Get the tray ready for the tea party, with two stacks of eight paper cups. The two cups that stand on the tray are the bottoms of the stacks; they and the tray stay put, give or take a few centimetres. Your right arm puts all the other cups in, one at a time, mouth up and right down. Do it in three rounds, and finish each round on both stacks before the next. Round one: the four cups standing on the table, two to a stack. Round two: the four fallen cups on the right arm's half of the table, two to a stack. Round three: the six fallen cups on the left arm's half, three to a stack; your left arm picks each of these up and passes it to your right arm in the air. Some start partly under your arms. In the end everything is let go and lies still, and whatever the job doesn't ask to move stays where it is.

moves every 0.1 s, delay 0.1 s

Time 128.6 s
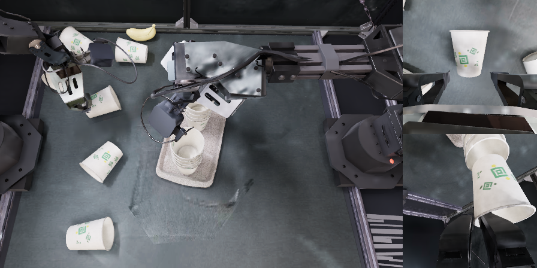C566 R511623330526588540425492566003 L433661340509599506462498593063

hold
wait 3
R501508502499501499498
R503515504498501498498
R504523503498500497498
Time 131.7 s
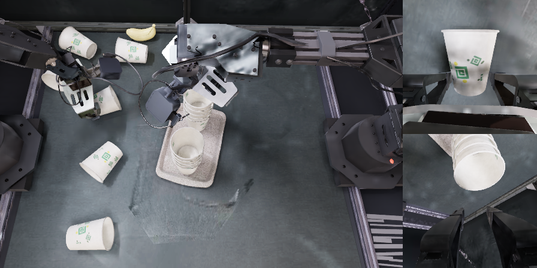C566 R510627338520593530431492572029 L434674341510599506462498593056

R491475522490502517500 L505482503501500498490
R489471524489503521500 L510470507502501495490
R491470528489504521500 L517461512503501492490
R492476520492503516500 L515468511503501493490
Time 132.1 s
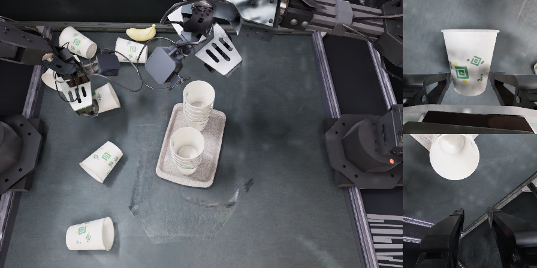C566 R507621346504598517435490576029 L436667342512599507463498593056

R491477518492502516500 L519474513502502490490
R490475520491502518500 L526477517502504487490
R489474523490503520500 L533476521503505483490
R491474527490504520500 L537475523504505481490
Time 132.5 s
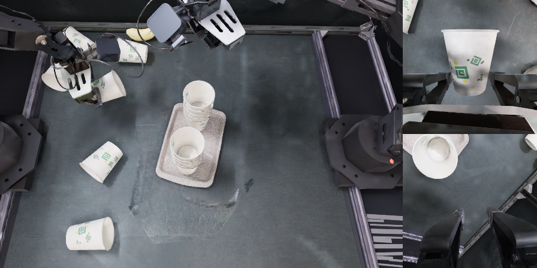C566 R504616355486599503441489580029 L444659347527596508469501595056

R491478519493503516500 L531479519504504484490
R490480517493502516500 L532478519504503484490
R487481518492502518500 L536478518504505483490
R488483516493502516500 L532479517503503485490
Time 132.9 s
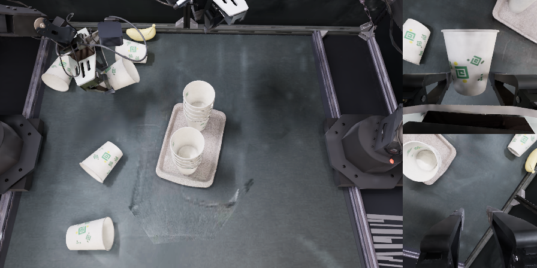C566 R502613360473596494445489583029 L452654352542590510475501597056

R488483520493503516500 L533478517504503484490
R487484520493502517500 L536475518505504483490
R487486517493501515500 L533477517504503485490
R486490519493502515500 L533476518504502484490
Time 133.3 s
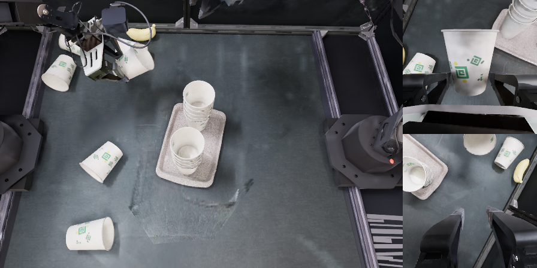C566 R499609368456589486451489586029 L463648357558580511482500598056

R485492520492503516500 L536473518505503483490
R485492518493502515500 L533474516505502484490
R484492514492501514500 L533474516504502484490
R482490510492500515500 L533474516504502484490
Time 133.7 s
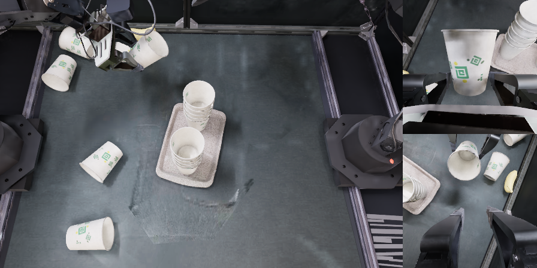C566 R494609374443580479455490589029 L473641362571569512487496599056

R481487508493500515500 L532474515504502484490
R487489505496500510500 L521480511503500489490
R492491502499500506500 L517480508502500491490
R495492500500500504500 L515478507502501492490
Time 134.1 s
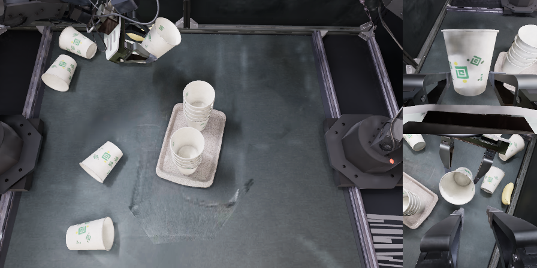C566 R492607376437574476456491589029 L479638365578561513488494599056

R495493499500500503500 L515477507503501492490
R496493499500500503500 L514479505502501493490
R496493498 L512482505502500494490
R497494499 L511482504502501495490
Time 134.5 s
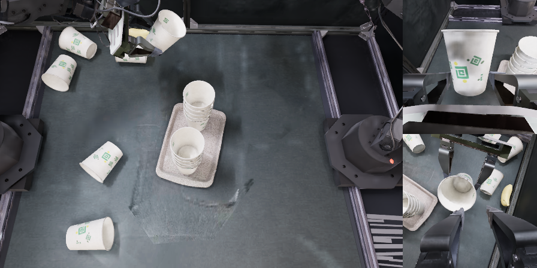C566 R491607376435572476456491590029 L482634367581556514488493599056

R498496499 L510483503502501495490
R498497500 L510484502502501495490
R500497500 L510483503502501495490
R499498499 L509485502502501496490
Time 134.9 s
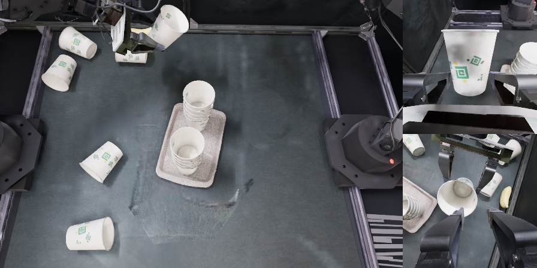C566 R490606376435572476457491590029 L484632368583554515488492599056

L508486501502501496490
L506488500501501497490
L505490499501501497490
L505489499501501497490
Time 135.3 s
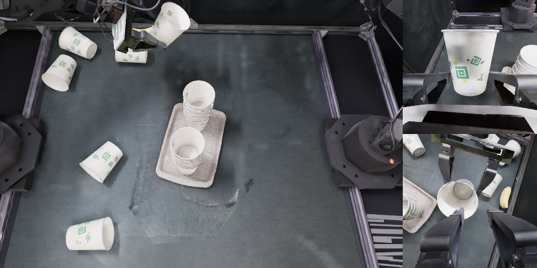C566 R490606376435572476457490590029 L484631368583553515488491599056

L505489499501501497490
L504491500
L502494499
L502495499
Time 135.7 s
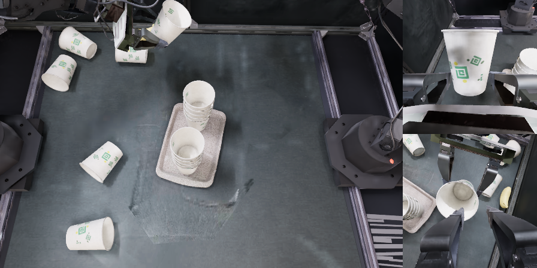C566 R490606376435572476457490590029 L485629368584552515488491599056

L501496499
L501497500
L500498500
hold
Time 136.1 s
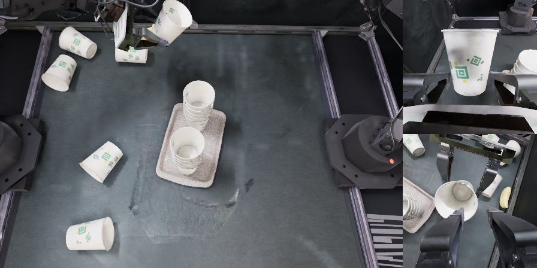C566 R490606376435572476457490590029 L486629368585551515489491599056

hold
hold
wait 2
R497507500
R494515499499499500500
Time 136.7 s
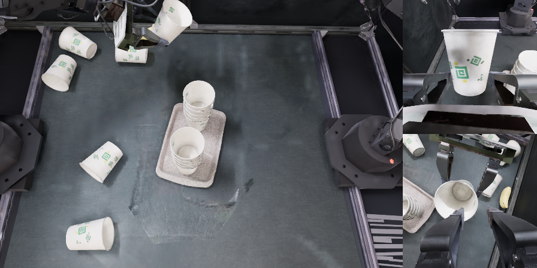C566 R490606376434571476457490590029 L486628368585551515488491599056

R490522498
R487529496
R486531496
R486530496
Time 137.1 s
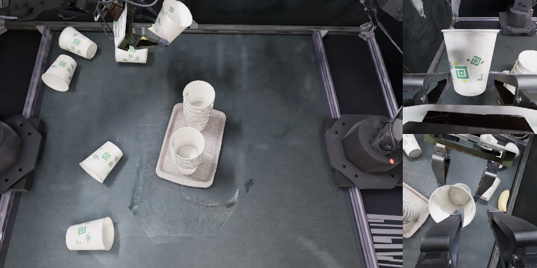C566 R486611376433571476456488589029 L486628368585551515488491599056

R489527498498500499500
R490524498
R494518499
R498515499
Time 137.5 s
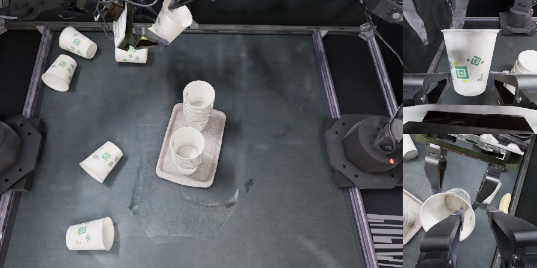C566 R483615376433570476457489589029 L486628368585551515488491599056

R500511498
R500510498
R500510498
R499511498
R500510498499500499471
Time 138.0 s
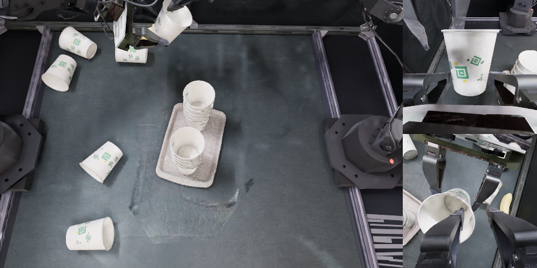C566 R483616376433570476457490589022 L486628368585551515488491599056

R500506498500499499471
R500503499500500499485
hold
hold
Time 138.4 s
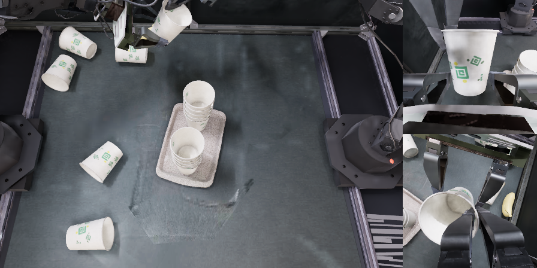C566 R483617375434571475456490589001 L485628368585551515488490599056

hold
L501500499500500500514
L500500498500500500508
L501500499500500500506
hold
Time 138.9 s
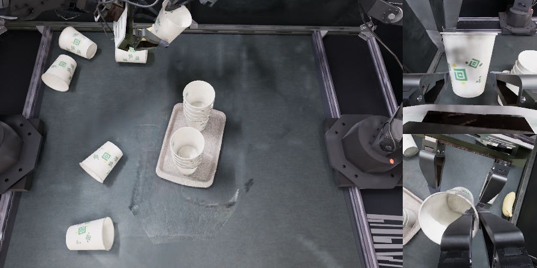C566 R483618375434571476456490589001 L486628368585551515489490599062

R500498501
R500498501
R500498501 L490494502
R500498501 L482489502500498499500
L472483499
R501499502 L466482497501498500500
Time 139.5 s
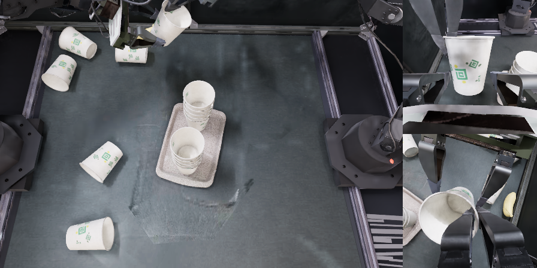C566 R482618375434571475456490589001 L480623367586549516488490599062

R500498502 L469486497
R503498499 L475495485499501504500
R507499497500500498500 L479504472498503508500
R510499495500500497500 L481507464498504510500
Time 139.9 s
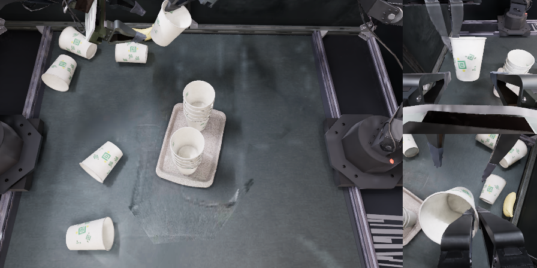C566 R483618375435571475456491589001 L472619362584552516488490599062

R510497494 L487507471499504508500
R510494487501500496500 L489512470498504509500
R511493480500501494500 L488517469497502511500
R511491473500501493500 L488520463497503513500
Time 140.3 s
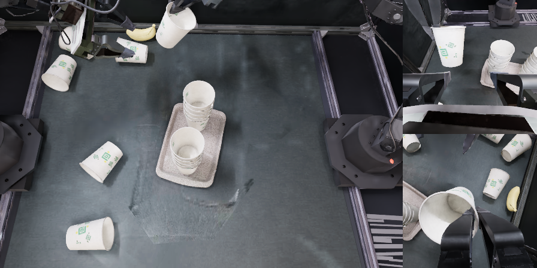C566 R487618372439576476458495591001 L468622349578561510493493600062

R507493475500499495500 L492516471499503510500
R505492471501500495500 L492517472499503511500
R505492467500501493500 L491519470498502512500
R504490459500501492500 L490522464498503514500
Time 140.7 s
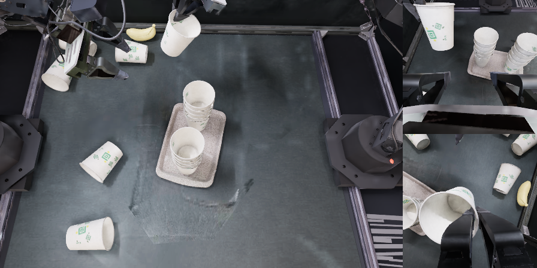C566 R488616364443579477460498591001 L466625339572569506496495600062

R502493469500500495500 L493517475499503510500
R502494470500501495500 L493518475500503510500
R504494469500503494500 L491520473499501511500
R504493462500503493500 L491521464498502512500
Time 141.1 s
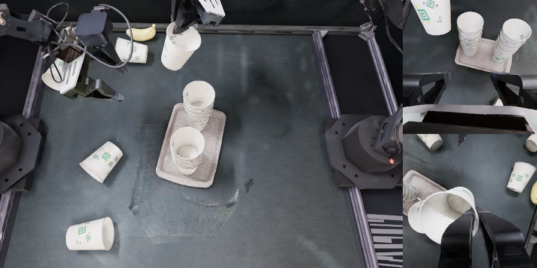C566 R488614354449583478463502593001 L464630328564577503499498600062

R502495470500501495500 L493518474499503510500
R503497470500501495500 L492518476500502510500
R506496469500503494500 L490519475500500511500
R506495464500504493500 L489522465500502512500
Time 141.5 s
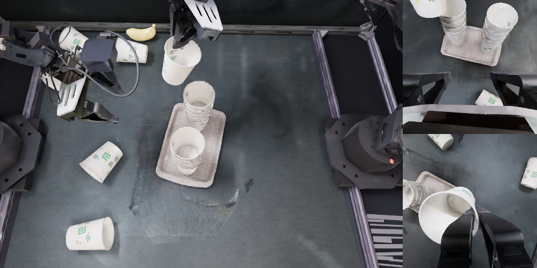C566 R489613342455587479468506595001 L461634315555584499500501600062

R504495470500501495500 L492518476501503509500
R505497471501501495500 L491519478502502509500
R506497470501503494500 L488521476501500510500
R506496464501504494500 L486523466501501512500
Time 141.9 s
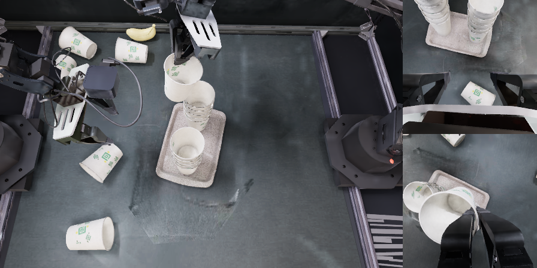C566 R490613333460589480473509596001 L459638307548588497501502600062

R504496471500501496500 L490517477502502509500
R505500472500501496500 L489517479502501508500
R506502472501504494500 L488519477502500509500
R507504465501504493500 L485521468502501510500
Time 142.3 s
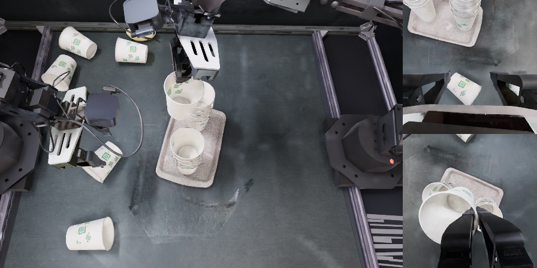C566 R491613323465592481479512597001 L455642297540592497500504600062

R507507465501504493500 L484521465503501511500
R507510473501505493500 L483521466504501511500
R507512480501506493500 L485519467504501509500
R505511489501504495500 L486516467503500508500
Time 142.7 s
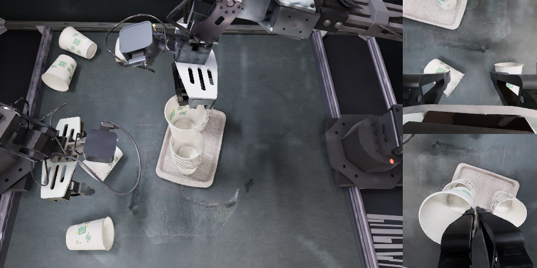C566 R493615312471594483487513598001 L449649283528596497500503600062

R503508495502501497500 L487514466503500507500
R502507500 L488513466503500507500
R502507501 L487513466503500506500
R501506500 L488513469503500506500
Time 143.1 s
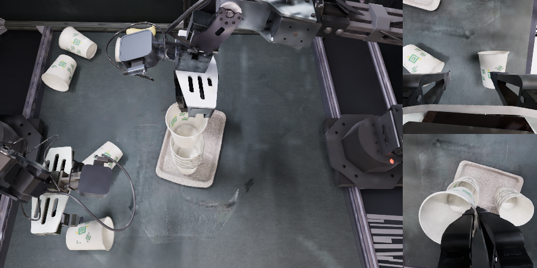C566 R493616311472595485488512599001 L443654269518598499499502600062

R501506500 L489512474503500505500
R501505499 L492511478503500504500
R501504498 L496508487502500502500
R501502500 L497508490502499502500
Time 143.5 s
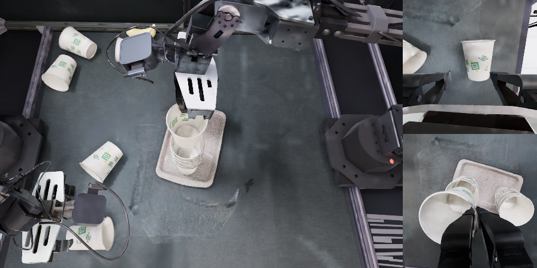C566 R493617311473595485488512599001 L439656262514599500498500600062

L498509492502498502500
L498509491501498502500
L498508492501498501500
L499508494
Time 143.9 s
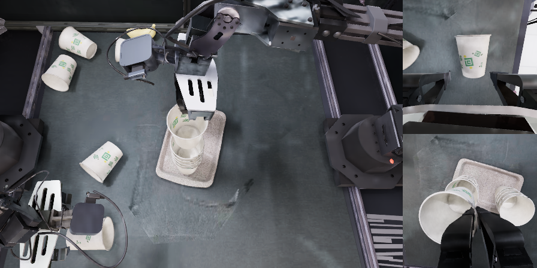C566 R494617311473595485488512599001 L438658259511599501495500600062

L499507494501499501500
L499507494501499501500
L499508494
L501506496
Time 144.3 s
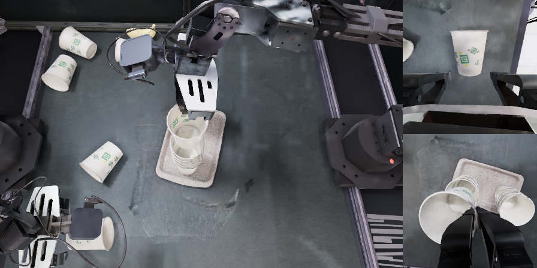C566 R494617311473595485488512599001 L437660257510599501494500600062

L502504498
L503503500
L503503500
L503503500
L503503500
